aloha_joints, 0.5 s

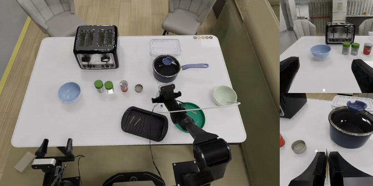R joints 8 98 -46 1 -19 0, 448 -196 129, 85 19 -49, 22 -98 1, 3. L joints -4 1 3 0 5 2, 186 296 185, 100 -1 -7, -1 -100 -5, 82. Camera 5 -46 975, 45 -3 -89, -6 -100 1
[-0.074, 0.016, 0.051, -0.007, 0.083, 0.038, 1.00, 0.146, 1.710, -0.807, 0.011, -0.324, -0.005, 0.04]

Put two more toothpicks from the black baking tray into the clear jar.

[-0.074, 0.016, 0.051, -0.007, 0.083, 0.038, 1.00, 0.149, 1.827, -0.749, 0.029, -0.531, -0.017, 0.00]
